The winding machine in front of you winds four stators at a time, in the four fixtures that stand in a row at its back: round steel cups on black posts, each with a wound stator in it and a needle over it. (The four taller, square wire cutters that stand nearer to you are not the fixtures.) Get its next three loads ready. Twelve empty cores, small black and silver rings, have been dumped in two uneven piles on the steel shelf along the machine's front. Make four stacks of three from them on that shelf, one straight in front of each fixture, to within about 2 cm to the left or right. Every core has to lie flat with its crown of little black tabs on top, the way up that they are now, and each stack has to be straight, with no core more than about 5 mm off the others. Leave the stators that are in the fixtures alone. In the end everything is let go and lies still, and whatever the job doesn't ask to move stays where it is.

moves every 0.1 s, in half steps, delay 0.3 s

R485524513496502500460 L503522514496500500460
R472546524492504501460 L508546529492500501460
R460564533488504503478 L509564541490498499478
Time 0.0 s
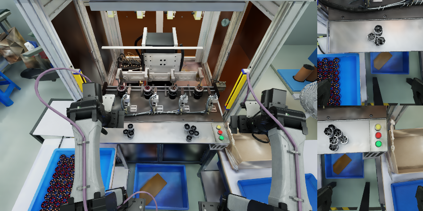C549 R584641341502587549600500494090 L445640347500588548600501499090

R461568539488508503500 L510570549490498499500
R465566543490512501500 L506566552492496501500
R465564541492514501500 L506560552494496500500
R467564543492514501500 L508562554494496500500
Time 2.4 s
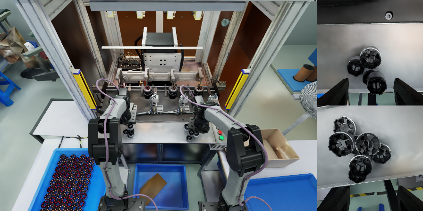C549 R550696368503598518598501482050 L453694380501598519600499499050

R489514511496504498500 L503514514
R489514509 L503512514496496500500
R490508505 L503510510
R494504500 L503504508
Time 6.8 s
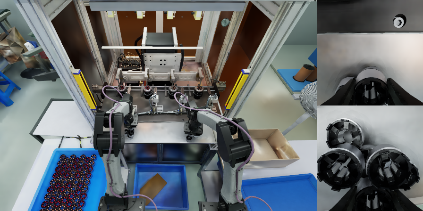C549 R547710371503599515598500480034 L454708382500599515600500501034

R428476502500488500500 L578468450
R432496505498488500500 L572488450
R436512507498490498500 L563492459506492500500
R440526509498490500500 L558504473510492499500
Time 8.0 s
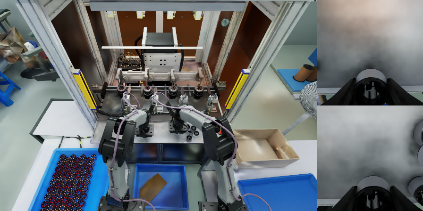C549 R524708373502599514600499497034 L477710367500599512600501497034

R496528504 L501510510506496500500
R494522504 L501512508
R494520504 L500512506
R496522504 L500510506
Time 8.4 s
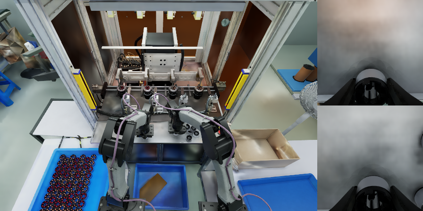C549 R524712374501599515600499497034 L477712368500599515600500499034

R496520504 L500508506
R496516502 L500502506
R496508502 L500500506
R496504502 L500498506
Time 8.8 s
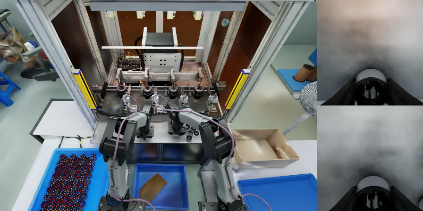C549 R524715374501599516600499497034 L477714368500599516600500499034

R496504502 L500496504
R496504502 L500498504
R496504500 L500496504
R498504500 L500496502
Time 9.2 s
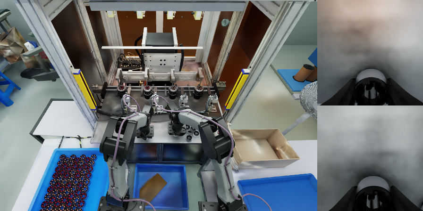C549 R523716374501599516600500497034 L477715369500599516600500499034

hold
hold
hold
hold
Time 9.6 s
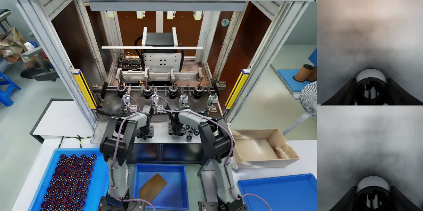C549 R523716374501599516600500497034 L477715369500599517600500500034

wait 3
R500500500500500500516 L502498502500500500516
R500500500500500500516 L500498502500500500516
R500500500500500500511 L500498502500500500511
hold
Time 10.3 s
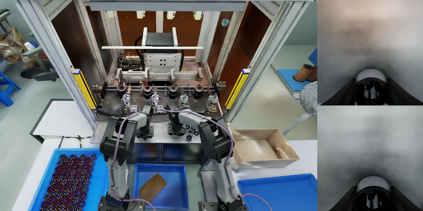C549 R523716375501599516600500497036 L477715369500599517600500500036

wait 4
R500450500500484500500 L500450502
R500402500500468500500 L500402500
R515396507502454502500 L486402501
R531402512504446504500 L472422496
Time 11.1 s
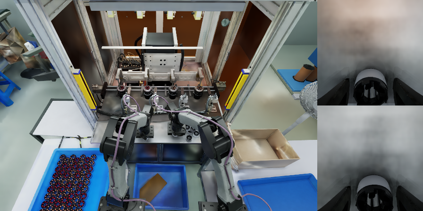C549 R523716375501599516600500497048 L477714369500599516600500500048

R549424508504444504500 L457462485
R561444509502442502500 L446488482492500501500
R561458509500440502500 L447490488
R556462504500438504500 L451488494
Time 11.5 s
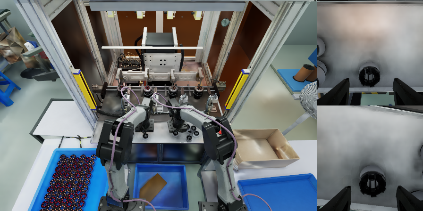C549 R523708375498599516599500514048 L477702372501598520600499500048

R552464504502436504500 L456486495500506498500
R552462504502436506500 L458484495502506498500
R548462502504438506500 L461486495502506496500
R542462503504444506500 L465488495502506496500
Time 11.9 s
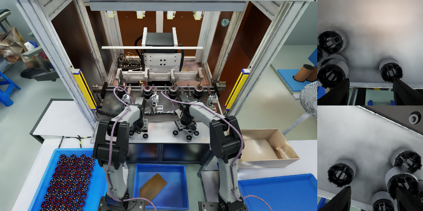C549 R535706378495599513592500540048 L468702371498599516600502503048

R532462504504452506500 L471490492500506496500
R516462501504464506500 L483492491500506496500
R512462503504470506500 L487492491500506496500
R513462507506474506500 L489492493502506496500
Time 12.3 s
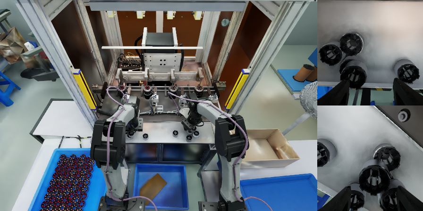C549 R543706379491599510579501562048 L461701371497599516600502503048

R517464509506476506500 L485492493
R519466509504478506500 L483492493
R519468507504478506500 L486492495
R517470507505478508500 L486490495
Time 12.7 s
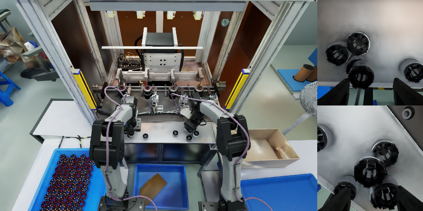C549 R545705379489599508569501572048 L459701371498599516600502501048

R510474503502482506500 L492490495
R504474504502488506500 L496492494
R500474502502492506500 L500490494
R498476502502496506500 L500490494
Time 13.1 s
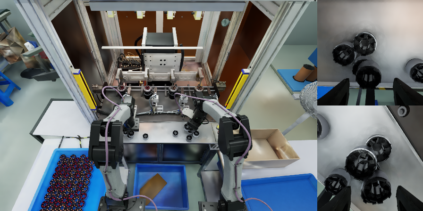C549 R548704380489599508563501577048 L457701371498599516600502501048

R498478502502496506500 L500490494
R500478502500498506500 L500490494
R500478502 L500492494
R500482502 L499498492
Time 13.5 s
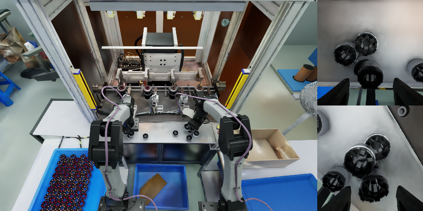C549 R549704380488599508560501580048 L456700371498599516600502501048

R500490498 L502504494
R500492498 L500506496
R500494500
R500492502
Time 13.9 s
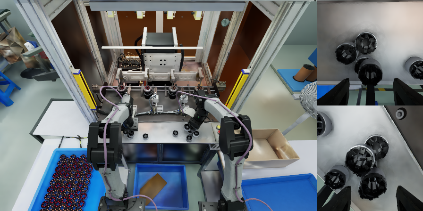C549 R549702381486599508560502580048 L456699371500598517600501500048

R500494502
R500494502
R500494502
hold
hold
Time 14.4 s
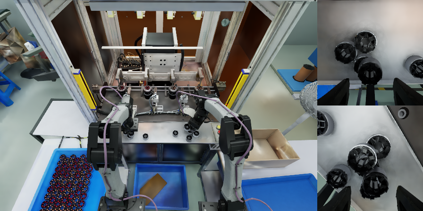C549 R548702380485599507559503580048 L456699371500599517600500500048

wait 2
R502516500 L500518500
R504528500 L500530500
R506538500 L498536500
R506542498 L498536506
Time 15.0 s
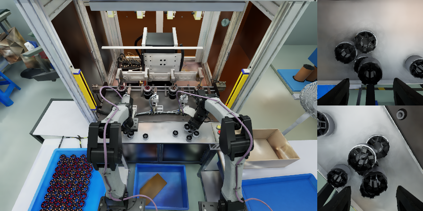C549 R548701380485599508559502580048 L456699371500599517600500500048

R506538500 L499534508
R504538502 L499532508
R504538500 L501530508
R504542498 L499530508
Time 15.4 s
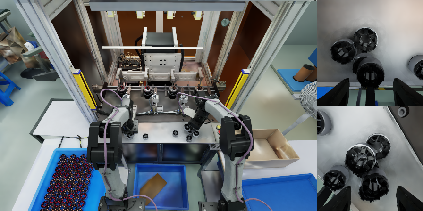C549 R549704380485599509560502580048 L456703370500599517600500500048

R504544496 L498530506
R504540496 L500528504
R504536496 L500520504
R504536494 L500516506
